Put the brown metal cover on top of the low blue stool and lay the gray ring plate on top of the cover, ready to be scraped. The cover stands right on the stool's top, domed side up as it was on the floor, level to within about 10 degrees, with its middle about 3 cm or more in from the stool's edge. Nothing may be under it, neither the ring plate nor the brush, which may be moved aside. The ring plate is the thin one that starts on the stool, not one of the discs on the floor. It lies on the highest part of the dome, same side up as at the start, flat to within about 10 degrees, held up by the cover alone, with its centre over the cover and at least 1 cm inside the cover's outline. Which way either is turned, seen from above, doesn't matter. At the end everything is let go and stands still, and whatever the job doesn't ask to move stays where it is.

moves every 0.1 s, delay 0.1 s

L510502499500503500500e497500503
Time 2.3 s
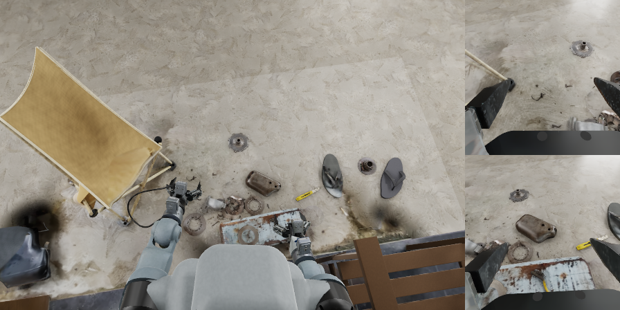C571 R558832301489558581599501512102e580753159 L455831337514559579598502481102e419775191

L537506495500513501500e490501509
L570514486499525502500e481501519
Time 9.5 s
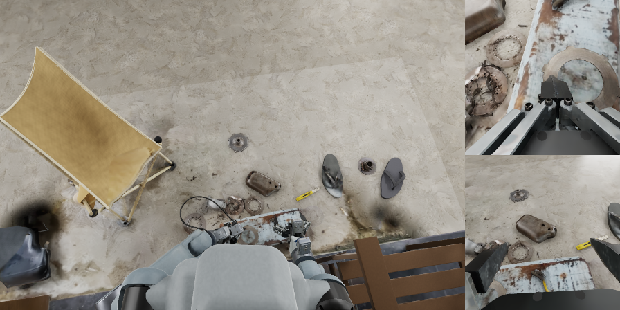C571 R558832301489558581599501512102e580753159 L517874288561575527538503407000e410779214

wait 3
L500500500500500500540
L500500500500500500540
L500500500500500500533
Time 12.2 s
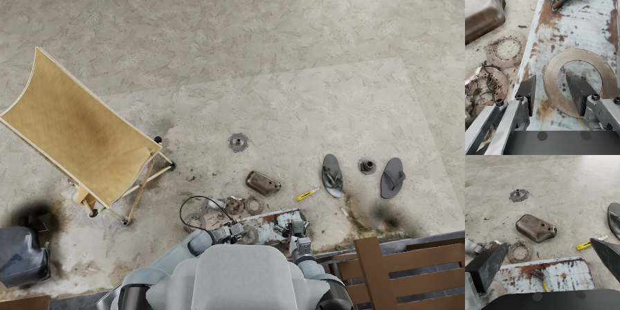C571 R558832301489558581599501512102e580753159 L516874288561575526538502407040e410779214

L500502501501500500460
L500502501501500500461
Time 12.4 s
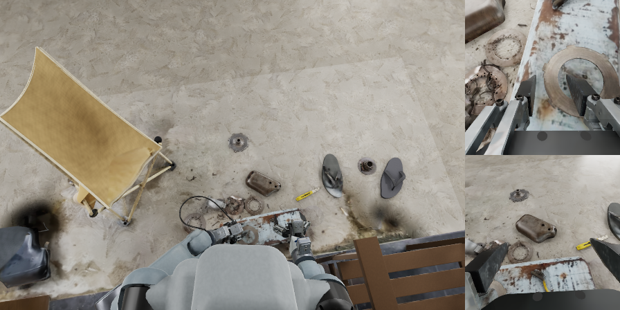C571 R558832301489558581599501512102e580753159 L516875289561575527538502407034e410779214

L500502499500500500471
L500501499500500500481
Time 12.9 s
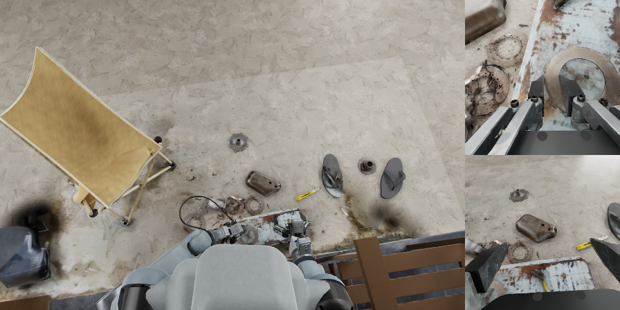C571 R558832301489558581599501512102e580753159 L516875289561575527538503407019e410779214

hold
hold
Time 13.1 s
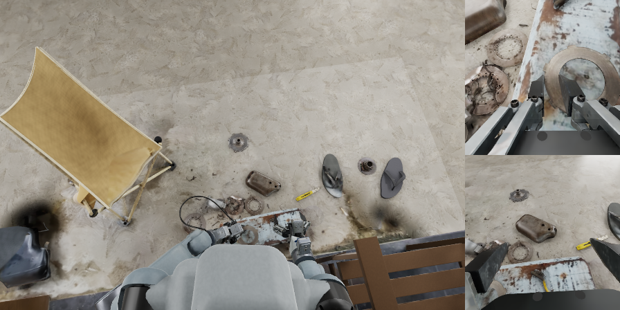C571 R558832301489558581599501512102e580753159 L516875289561575527538503407019e410779214

hold
L500492499
L500483499
L485473499
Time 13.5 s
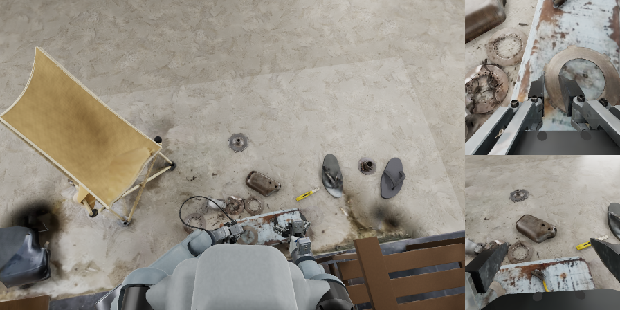C571 R558832301489558581599501512102e580753159 L516874288560575527538503408019e409779214

L469469500
L458470499
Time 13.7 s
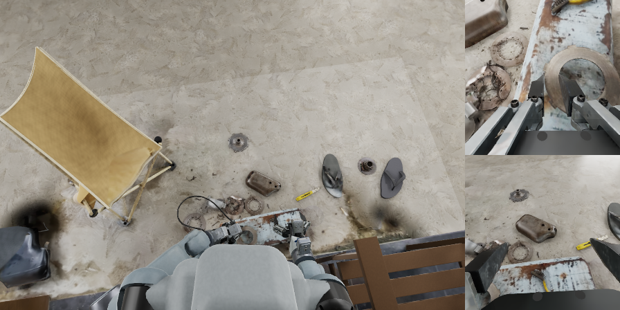C571 R558832301489558581599501512102e580753159 L510868288560575527538502407019e403775212

L461468499
L462467498
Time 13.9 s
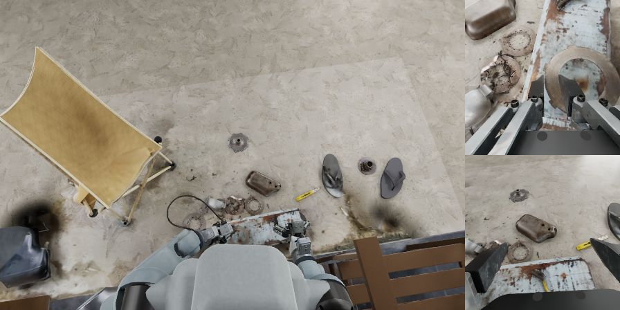C571 R558832301489558581599501512102e580753159 L503864287560576527538502408019e398770211

L461467499
L461468498
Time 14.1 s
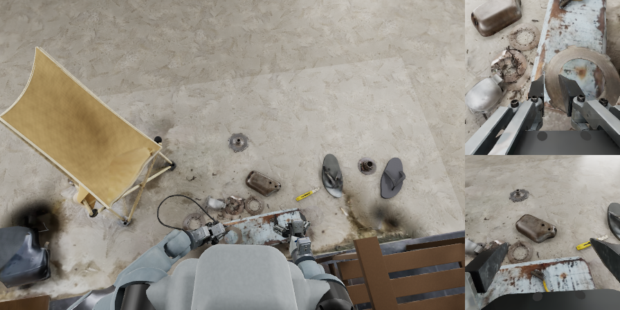C571 R558832301489558581599501512102e580753159 L495858287560575527538502408019e391764209

L462468498
L461469497
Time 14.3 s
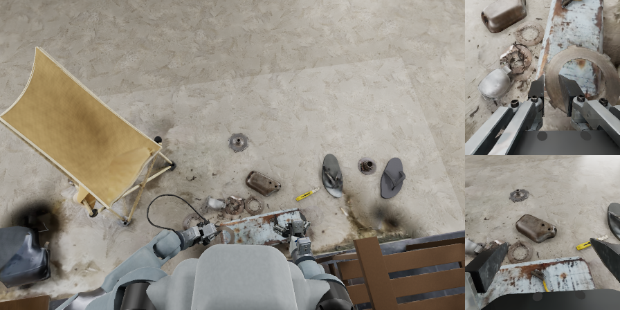C571 R558832301489558581599501512102e580753159 L487852286560575527538502408019e384756208

L461469497
L477480499
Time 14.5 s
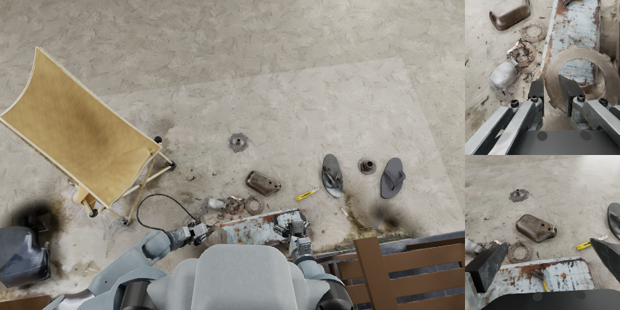C571 R558832301489558581599501512102e580753159 L479847285560575527538502408019e379748208

L494491501
L503496500
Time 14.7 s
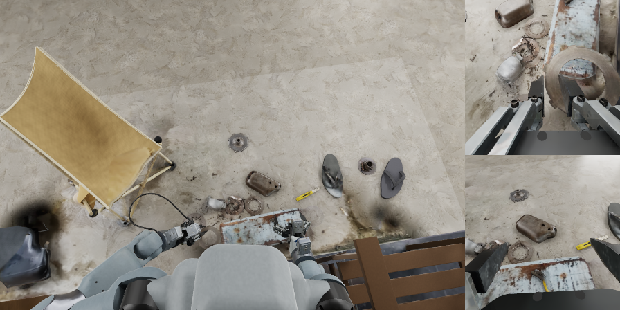C571 R558832301489558581599501512102e580753159 L474844285560576527538503407019e375743208

L502497501
L502497501
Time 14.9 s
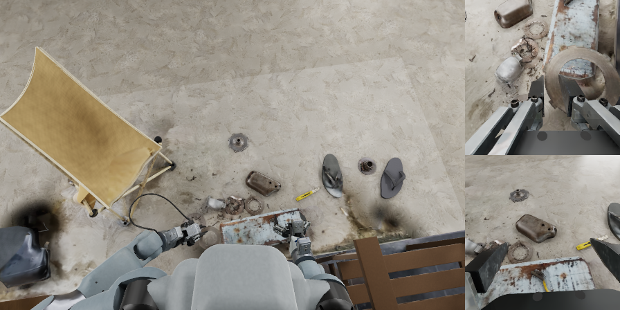C571 R558832301489558581599501512102e580753159 L475844285560575527538503407019e375743208

L502497501
L501498501
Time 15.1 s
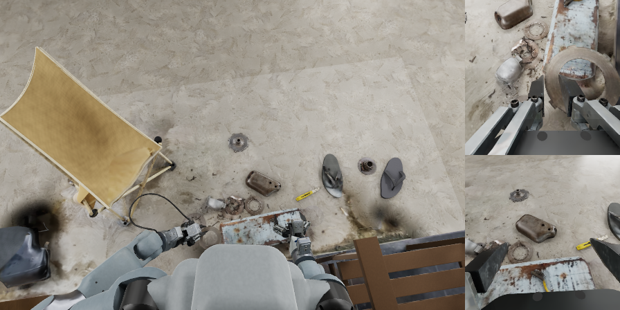C571 R558832301489558581599501512102e580753159 L475843285560575527538503407019e375743208

hold
hold
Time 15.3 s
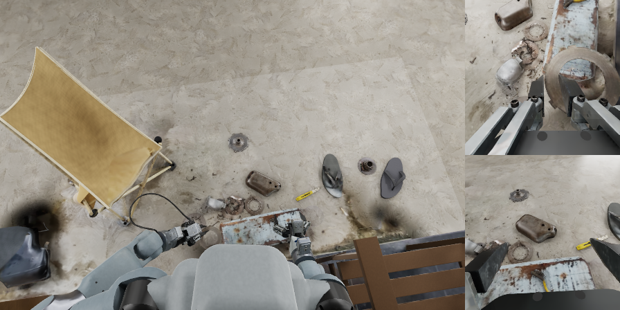C571 R558832301489558581599501512102e580753159 L475843285561575527538503407019e375743208

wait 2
R499501502500499500500e499502501
R497504507501497498500e498508505
R494509513502493496500e495515510
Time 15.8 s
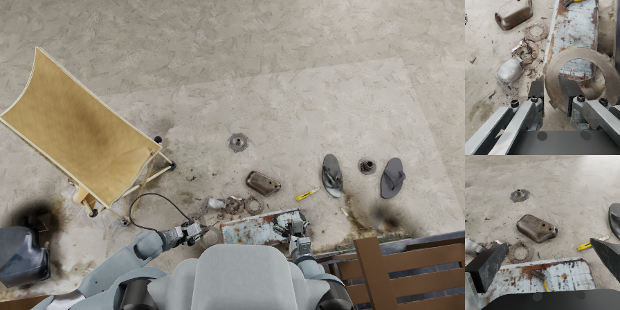C571 R557832302489558581599501514102e579753160 L475843285561575527538503407019e375742208

R489515519501490495500e493523516
R488520525501488494500e490530523
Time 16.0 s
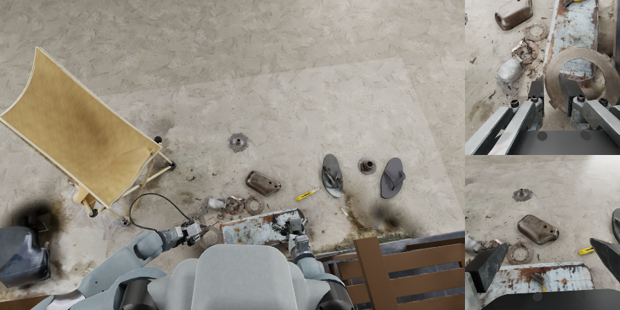C571 R555834305485558580598497520102e578757162 L475843285561575527538503407019e375742208

R486525529501485492500e488535529
R486532531499484491500e487537536
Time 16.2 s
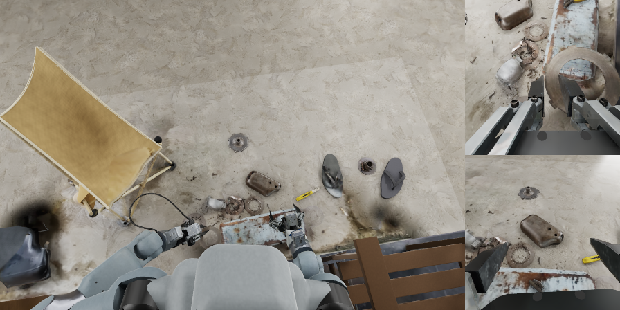C571 R552838310480558579595492530102e576763167 L475843285561575527538503407019e375742208

R486536533497483491500e486539543
R486539535495482490500e485539549
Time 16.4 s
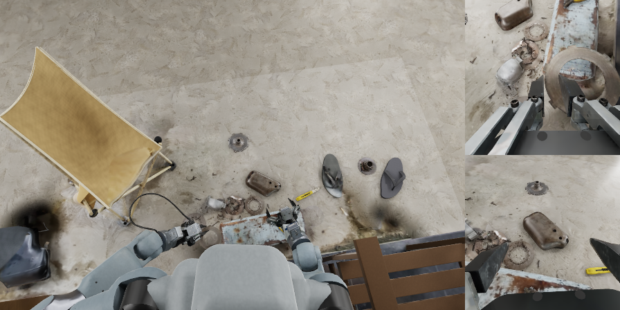C571 R549845315474560575590486542102e574770174 L475843285561575527538503407019e375742208

R488541534493483489500e484537555
R490540534491484490500e484533559
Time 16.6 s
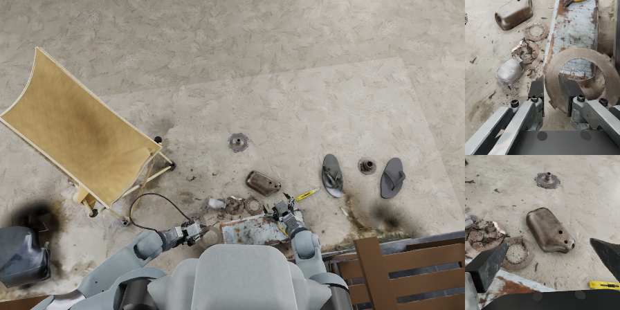C571 R546853322470566569582481554102e571778184 L475843285561575527538503407019e375742208

R491538532489484490500e484529563
R495533530487485490500e484524566
